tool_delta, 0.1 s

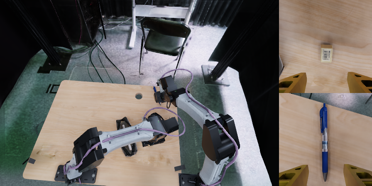R 148 760 414, -13 87 47, 97 0 26, 43. L 77 755 149, 1 100 0, 97 -1 23, 50. Camera 828, 2 87 50, 100 -2 0

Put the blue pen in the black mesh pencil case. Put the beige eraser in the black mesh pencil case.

R500500500500500500501 L498501505501500500501
